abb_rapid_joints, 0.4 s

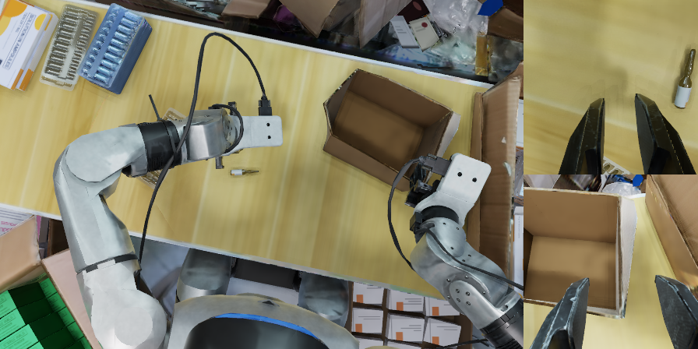R joints -13 -85 28 -42 108 8 -56, 270 -221 159, 70 -13 -70, -19 -98 0, 46. L joints -81 47 -94 -2 -58 55 -17, 281 93 39, 11 -13 -99, -97 -25 -7, 19. Camera 154 24 866, 9 1 -100, 18 -98 0
T_ROB_R: MoveAbsJ [-12.5,-85.4,28.0,-41.9,108.0,8.4,-56.1], vmax, fine, tool0;
T_ROB_R: g_MoveTo 46.1;
T_ROB_L: MoveAbsJ [-80.7,46.7,-93.6,-1.7,-57.5,55.0,-17.0], vmax, fine, tool0;
T_ROB_L: g_MoveTo 19.2;

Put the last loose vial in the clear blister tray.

T_ROB_R: g_MoveTo 46.2;
T_ROB_L: MoveAbsJ [-88.0,31.8,-95.2,2.7,-77.7,74.1,-5.7], vmax, fine, tool0;
T_ROB_L: g_MoveTo 20.3;
